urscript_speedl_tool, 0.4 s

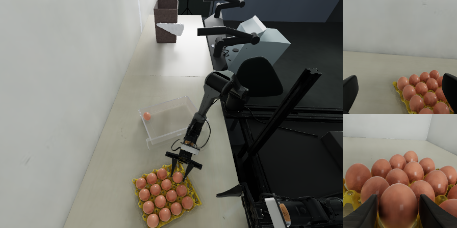R 29 668 251, -36 17 -92, -93 -9 35, 46. L 149 512 83, -99 12 -3, -4 -5 100, 98. Camera 736, 0 75 67, 100 0 0

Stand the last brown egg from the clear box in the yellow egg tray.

speedl(in_tool([0.023, -0.001, -0.013, -0.03, -0.01, -0.02]), a=5) # right
rq_move(115) # right
speedl(in_tool([0.000, 0.000, 0.000, 0.00, 0.00, 0.00]), a=5) # left
rq_move(0) # left
